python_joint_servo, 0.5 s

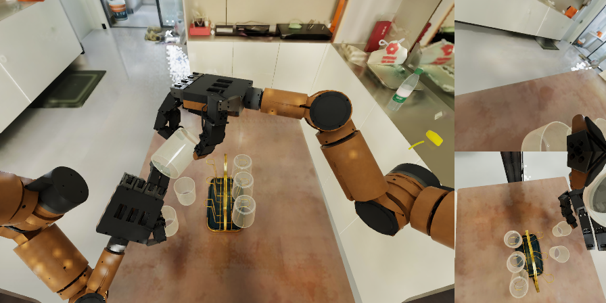R joints 153 -98 -95 -69 55 50 -24, 452 89 435, -38 23 -90, -78 -60 17, 44, tips -88 -59 160, -118 -138 143, -77 -139 148, -37 -90 42, -19 -109 36. L joints -120 -95 36 59 -117 122 -89, 463 234 184, 61 24 -76, 73 21 65, 105, tips -93 60 159, -144 172 148, -120 194 146, -37 90 42, -19 109 34. Torso joints 625. Base. Head 0 49. Camera 99 3 799, 67 -2 -74, -1 -100 2
right.servo_j([2.663, -1.706, -1.657, -1.204, 0.960, 0.877, -0.412])
right.gripper.move(0.044)
right.move_thumb(-0.088, -0.059, 0.160)
right.move_index(-0.118, -0.138, 0.143)
right.move_middle(-0.077, -0.139, 0.148)
right.move_ring(-0.037, -0.090, 0.042)
right.move_little(-0.019, -0.109, 0.036)
left.servo_j([-2.100, -1.656, 0.629, 1.035, -2.046, 2.135, -1.554])
left.gripper.move(0.105)
left.move_thumb(-0.093, 0.060, 0.159)
left.move_index(-0.144, 0.172, 0.148)
left.move_middle(-0.120, 0.194, 0.146)
left.move_ring(-0.037, 0.090, 0.042)
left.move_little(-0.019, 0.109, 0.034)
torso.move(0.625)
base.move(0.000, 0.000, 0.000)
head.move(0.000, 0.849)

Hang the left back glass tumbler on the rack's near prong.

right.gripper.move(0.040)
right.move_index(-0.118, -0.138, 0.144)
right.move_ring(-0.038, -0.091, 0.042)
left.servo_j([-2.063, -1.642, 0.304, 1.409, -2.333, 2.119, -1.738])
left.move_thumb(-0.093, 0.061, 0.159)
left.move_index(-0.144, 0.172, 0.147)
left.move_middle(-0.120, 0.195, 0.146)
head.move(0.000, 0.847)
